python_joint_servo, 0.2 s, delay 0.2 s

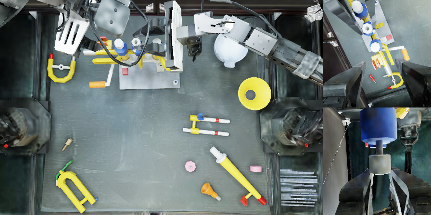R joints -35 5 7 61 35 108, 208 44 295, -1 89 -45, -100 -1 -1, 20. L joints 35 5 -28 -12 99 50, 204 114 352, -4 -30 -95, -95 32 -6, 48. Camera 1 -5 857, 8 -2 -100, 0 -100 2
right.servo_j([-0.609, 0.082, 0.118, 1.057, 0.611, 1.877])
right.gripper.move(0.020)
left.servo_j([0.612, 0.094, -0.490, -0.205, 1.721, 0.867])
left.gripper.move(0.048)

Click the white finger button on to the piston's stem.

right.servo_j([-0.614, 0.075, 0.090, 0.984, 0.634, 1.955])
right.gripper.move(0.000)
left.gripper.move(0.049)
